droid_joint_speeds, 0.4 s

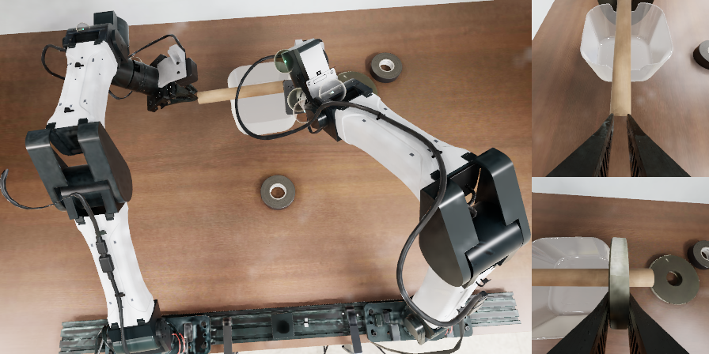R joints 26 111 80 -23 15 18, 473 -72 117, 64 1 -77, 3 -100 2, 17. L joints 5 142 126 -73 44 90, 493 171 92, 6 -70 -71, -100 -6 -2, 15. Camera 60 30 791, 31 -1 -95, -7 -100 -1

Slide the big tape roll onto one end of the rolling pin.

[0.01, 0.05, 0.02, -0.02, 0.03, 0.02, 1.00, 0.04, -0.09, -0.05, -0.05, 0.00, -0.01, 0.85]
